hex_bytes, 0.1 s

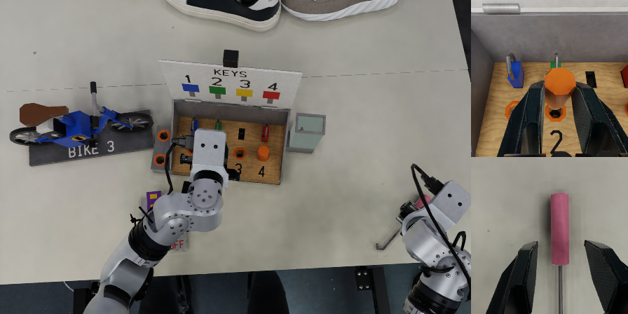R 340 792 107, 34 86 37, 73 1 -69, 39. L -38 740 233, 7 55 83, 100 2 -10, 20. Camera 835, 0 96 27, 100 0 0

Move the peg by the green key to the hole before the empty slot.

80080080080080080081B8208007EB800800800FFF
